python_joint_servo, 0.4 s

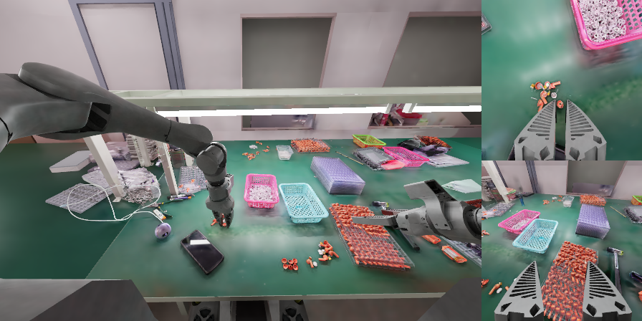R joints -129 -42 57 -137 51 -65 22, 166 -420 131, 71 18 -68, 25 -97 0, 118. L joints -21 31 128 -96 -152 38 41, 239 95 17, 12 -4 -99, -34 -94 0, 23. Base. Camera -242 24 570, 88 0 -47, 0 -100 -1
right.servo_j([-2.255, -0.738, 0.989, -2.394, 0.895, -1.127, 0.390])
right.gripper.move(0.118)
left.servo_j([-0.365, 0.536, 2.238, -1.672, -2.645, 0.659, 0.721])
left.gripper.move(0.023)
base.move(0.000, 0.000, 0.000)

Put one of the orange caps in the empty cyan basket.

left.servo_j([-0.365, 0.536, 2.238, -1.672, -2.645, 0.658, 0.722])
left.gripper.move(0.004)
